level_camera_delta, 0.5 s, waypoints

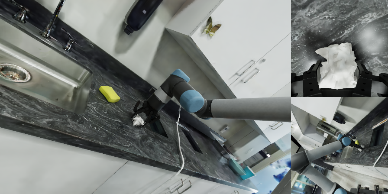R 201 284 551, 1 100 -1, 100 -1 -5, 48. Camera 441, 25 28 93, 75 -66 0

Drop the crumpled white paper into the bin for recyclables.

R499481500500500500460
